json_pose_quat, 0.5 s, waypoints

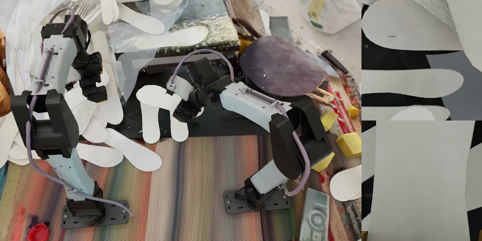R 306 -45 126, 37 45 -82, 85 -52 9, 66. L 369 213 187, 13 -16 -98, 98 15 11, 91. Camera -202 -1 893, 50 -4 -86, -9 -100 -1
{"right": {"position": [0.306, -0.045, 0.126], "rotation": [0.108, -0.826, -0.476, -0.284], "gripper": 0.066}, "left": {"position": [0.369, 0.213, 0.187], "rotation": [0.103, 0.652, 0.751, -0.017], "gripper": 0.091}}

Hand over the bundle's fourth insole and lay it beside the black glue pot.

{"right": {"position": [0.298, -0.080, 0.107], "rotation": [0.061, -0.901, -0.300, -0.309], "gripper": 0.060}, "left": {"position": [0.372, 0.327, 0.173], "rotation": [0.090, 0.504, 0.859, -0.017], "gripper": 0.092}}
